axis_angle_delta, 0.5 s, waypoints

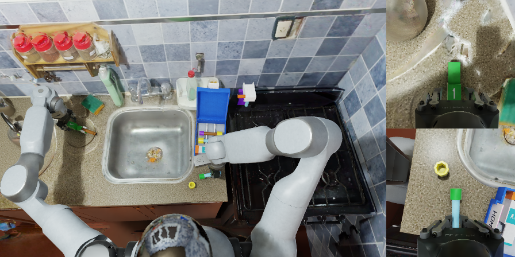R 331 -112 18, -1 4 -100, 98 18 0, 16. L 603 564 18, 12 12 -99, 93 -37 7, 48. Camera 21 -42 1143, 43 1 -90, -3 -100 -2

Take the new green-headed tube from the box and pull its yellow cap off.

right position: 0.0 0.0 0.1; rotation: 0.40 0.75 -0.53 0.4; gripper: 3.6
left rotation: 0.93 0.21 -0.30 0.2; gripper: 0.0
